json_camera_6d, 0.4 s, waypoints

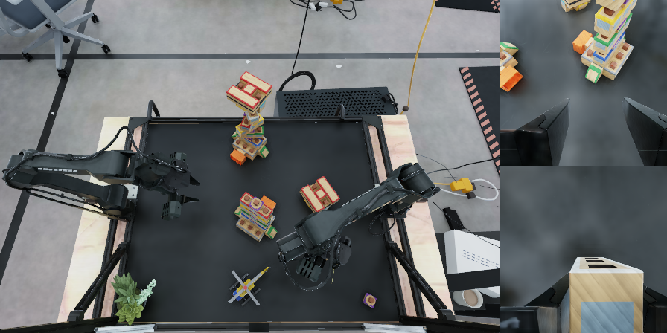R 211 263 887, 25 54 80, -50 78 -37, 31. L -161 75 868, 70 30 65, 0 91 -42, 45. Camera 1010, 0 -41 -91
{"right": {"position": [0.211, 0.263, 0.887], "rotation": [0.830, 0.309, -0.465, -0.498, 0.785, -0.369], "gripper": 0.031}, "left": {"position": [-0.161, 0.075, 0.868], "rotation": [0.713, -0.289, -0.639, -0.005, 0.909, -0.416], "gripper": 0.045}}

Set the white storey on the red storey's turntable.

{"right": {"position": [0.129, 0.232, 0.835], "rotation": [0.870, 0.489, 0.067, -0.386, 0.758, -0.526], "gripper": 0.000}, "left": {"position": [-0.162, 0.075, 0.868], "rotation": [0.713, -0.289, -0.639, -0.005, 0.909, -0.416], "gripper": 0.046}}
